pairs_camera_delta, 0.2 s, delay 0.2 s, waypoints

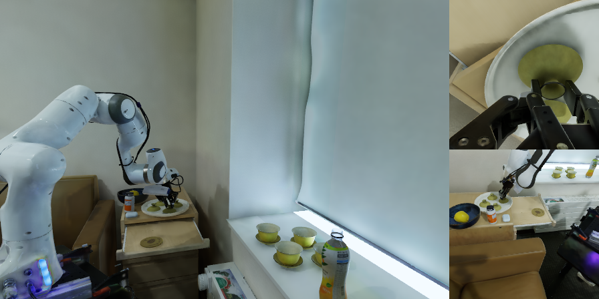R -297 302 1433, 13 87 47, -95 -3 32, 28. Camera 558, -1 -99 -13

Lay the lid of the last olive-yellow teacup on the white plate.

position x=-3 y=+0 z=+2 rotation rx=+0.7 ry=-0.5 rz=-0.8 grip=-28
